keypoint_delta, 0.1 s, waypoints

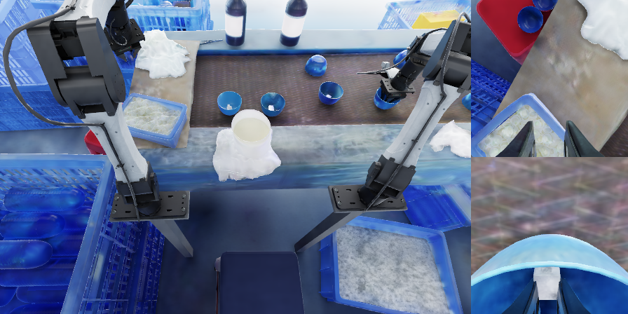R 586 695 654, -2 100 2, 100 1 9, 16. L -300 485 618, -19 94 27, 83 0 56, 23. Camera 688, 2 87 50, 100 -3 0

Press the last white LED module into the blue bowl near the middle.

R499500499506500502498500502 L501500501494500496502499500
